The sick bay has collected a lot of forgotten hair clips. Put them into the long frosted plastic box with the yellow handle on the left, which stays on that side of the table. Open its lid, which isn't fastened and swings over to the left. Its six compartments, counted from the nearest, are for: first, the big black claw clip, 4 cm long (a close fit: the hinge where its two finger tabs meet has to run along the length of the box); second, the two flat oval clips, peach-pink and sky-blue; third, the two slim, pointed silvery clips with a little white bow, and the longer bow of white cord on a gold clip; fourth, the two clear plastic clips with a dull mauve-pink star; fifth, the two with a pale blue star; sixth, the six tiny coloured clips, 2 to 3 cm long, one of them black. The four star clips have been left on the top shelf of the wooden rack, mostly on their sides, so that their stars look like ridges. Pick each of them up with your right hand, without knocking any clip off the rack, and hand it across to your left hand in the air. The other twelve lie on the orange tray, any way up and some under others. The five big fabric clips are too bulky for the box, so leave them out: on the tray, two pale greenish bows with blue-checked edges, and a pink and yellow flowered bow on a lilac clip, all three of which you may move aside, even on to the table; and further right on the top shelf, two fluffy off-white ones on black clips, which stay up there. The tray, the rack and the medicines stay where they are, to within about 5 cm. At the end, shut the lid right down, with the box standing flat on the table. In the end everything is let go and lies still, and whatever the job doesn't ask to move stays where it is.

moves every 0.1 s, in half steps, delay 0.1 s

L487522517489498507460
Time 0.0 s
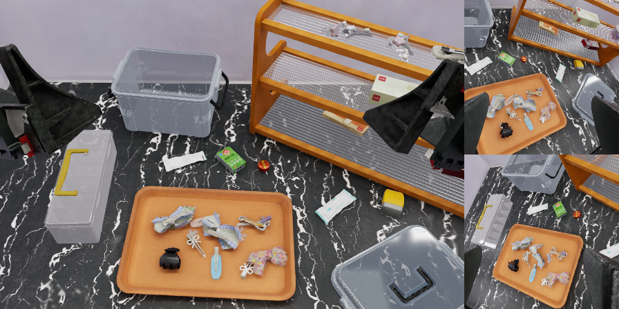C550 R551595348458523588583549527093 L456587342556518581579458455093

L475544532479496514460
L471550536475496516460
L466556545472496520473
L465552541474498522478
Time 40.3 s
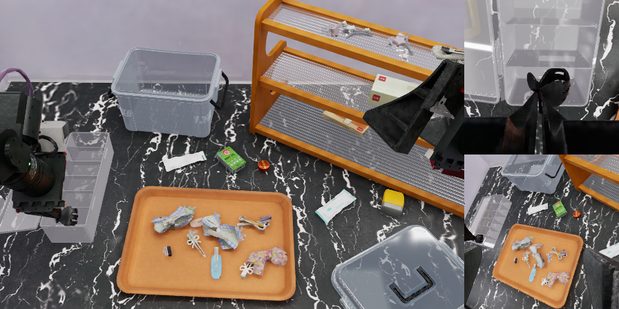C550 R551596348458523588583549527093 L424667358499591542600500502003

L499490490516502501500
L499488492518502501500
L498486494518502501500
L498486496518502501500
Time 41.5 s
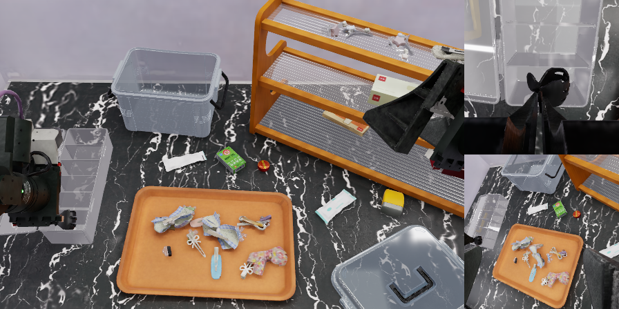C550 R551596348458523588583549527093 L424666355500583555600499502003

L498496500496500500500
L498496502492500501500
L498498500490500501500
L498498498488500501500
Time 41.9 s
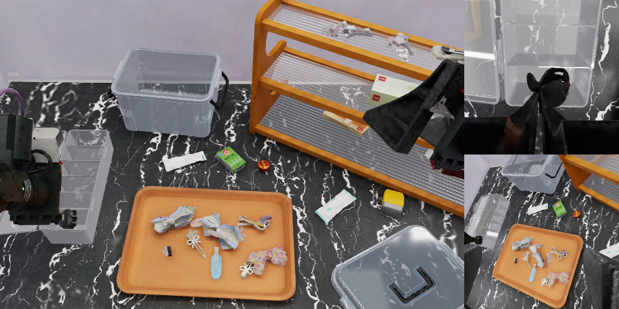C550 R551596348458523588583549527093 L424666356500584554600499502003

L498498496488500501500
L498500494486500501500
L497500492486500501500
L497500492486500501500
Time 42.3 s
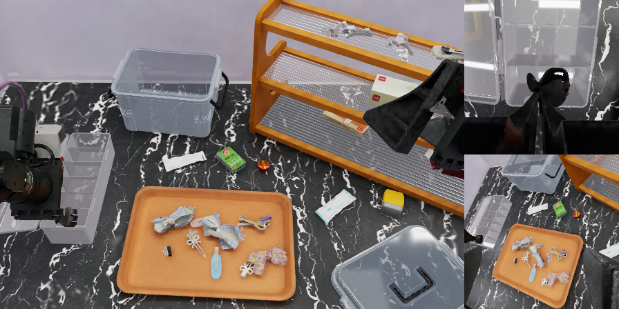C550 R551596348458523588583549527093 L424666357500587550600499502003

L497502492486500501500
L497504492484500501500
L497508492484500501500
L497510492482500501500
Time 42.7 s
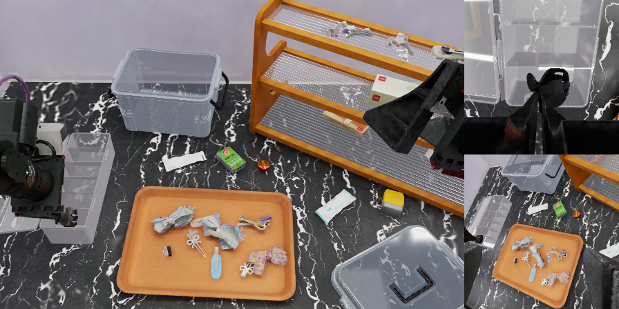C550 R551596348458523588583549527093 L424667357500590545600499502003

L497512492482500501500
L498514494482500501500
L498516494482500501500
L498516494482500501500
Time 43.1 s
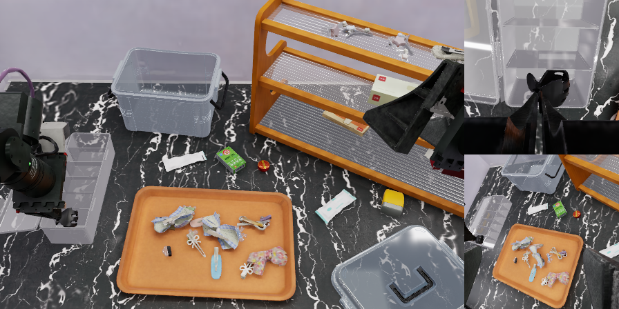C550 R551596348458523588583549527093 L424667358500592539600500502003

L497514492486500501500
L498502494492500501500
L498484502
L498478506
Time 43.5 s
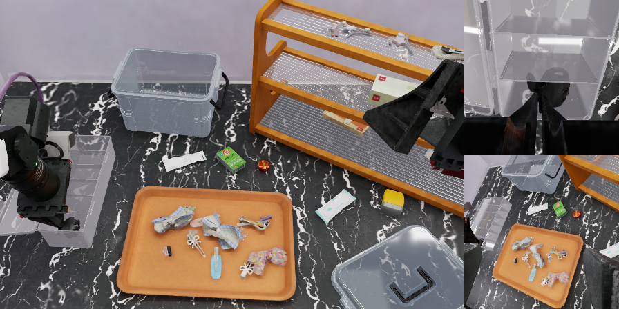C550 R551596348458523588583549527093 L424672356500595531600500502003

L498478506
L498480506
L498484506
L498488504
